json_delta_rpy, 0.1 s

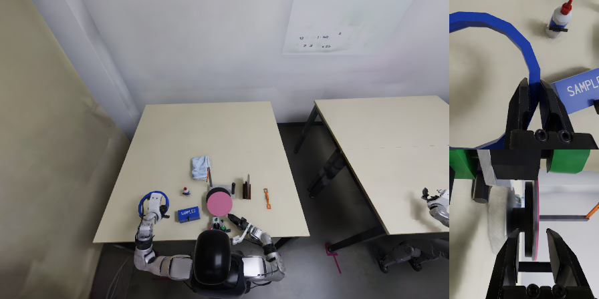R 258 -55 63, 56 83 -1, 0 1 100, 28. L 285 290 133, 67 -12 -74, -17 -99 0, 12. Camera -65 -41 1072, 62 1 -79, 0 -100 -2

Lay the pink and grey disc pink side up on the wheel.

{"right": {"position": {"x": 0.3, "y": -0.1, "z": 0.2}}, "left": {"grip": 0.00}}
